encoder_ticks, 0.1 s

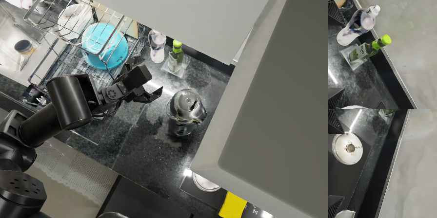R joints 3 -19 -12 -135 6 68 49, 474 -263 198, 70 38 -60, 46 -89 -2, 103. L joints -12 42 -9 -139 45 77 15, 494 200 223, 76 -19 -62, -45 -85 -29, 103. Camera 216 15 1012, 22 12 -97, 47 -88 0
2079,1827,1915,518,2111,2826,2601,103,1911,2522,1944,469,2564,2921,2220,103

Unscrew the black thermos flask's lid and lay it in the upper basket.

2079,1803,1943,529,2085,2798,2607,103,1808,2587,1841,479,2539,2938,2166,103
